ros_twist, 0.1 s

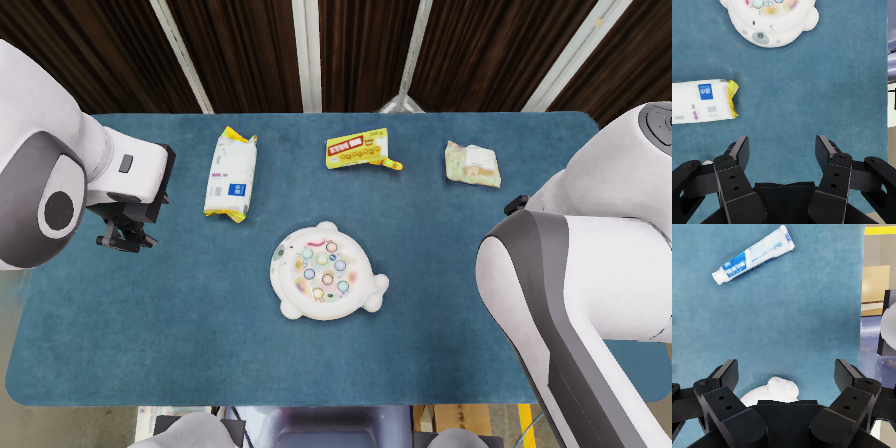R 324 -253 299, -3 -2 -100, -100 0 3, 85. L 361 282 312, 2 -1 -100, -100 7 -2, 60. Camera 162 -4 856, 36 2 -93, 6 -100 1

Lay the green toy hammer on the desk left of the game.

right_twist: {linear: {x: 0.000, y: 0.000, z: 0.000}, angular: {x: 0.00, y: 0.00, z: 0.00}}
right_gripper: {position: 0.085}
left_twist: {linear: {x: 0.080, y: 0.072, z: -0.042}, angular: {x: 0.00, y: 0.02, z: -0.13}}
left_gripper: {position: 0.060}
